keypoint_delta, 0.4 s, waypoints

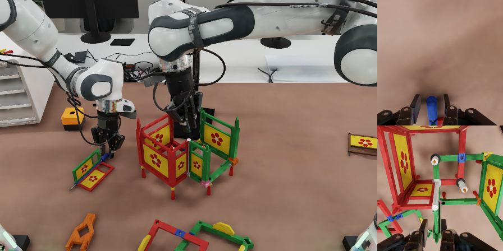R 9 563 771, 21 96 -20, 69 0 72, 19. L -297 803 920, -11 96 -24, 89 -1 -45, 34. Camera 817, 0 59 81, 100 -1 0

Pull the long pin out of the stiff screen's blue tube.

R500500499502499504496499497 L498497497502500500494499504
